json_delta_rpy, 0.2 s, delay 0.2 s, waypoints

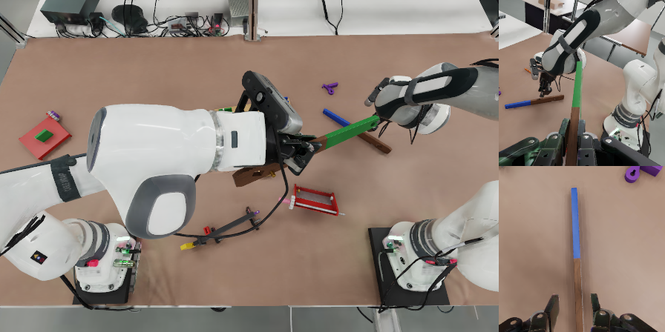R 434 -430 91, 15 16 -98, 76 -65 1, 36. L 148 -94 510, 24 -81 -54, -86 -44 27, 10. Camera -53 19 934, 35 1 -94, 0 -100 -1

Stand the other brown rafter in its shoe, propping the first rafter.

{"right": {"position": {"x": 4.3, "y": 4.5, "z": -25.0}, "rotation": {"roll": 0.6, "pitch": 0.1, "yaw": 0.1}}, "left": {"position": {"x": 0.0, "y": -0.2, "z": 0.7}, "rotation": {"roll": -0.1, "pitch": 0.1, "yaw": -0.3}, "grip": 0.00}}
